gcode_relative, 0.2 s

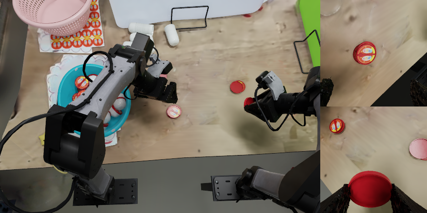R 246 -249 135, 27 55 -79, 63 -72 -28, 48. L 289 29 111, -13 -50 -86, -39 -77 51, 93. Camera 14 44 815, 33 0 -94, -3 -100 -1

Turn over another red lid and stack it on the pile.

T1 G91 G1 X4.7 Y15.2 Z6.6 A3.2 B-2.7 C1.9 S36.9
T2 G91 G1 X2.4 Y4.5 Z6.4 A-3.8 B1.3 C2.0 S94.0
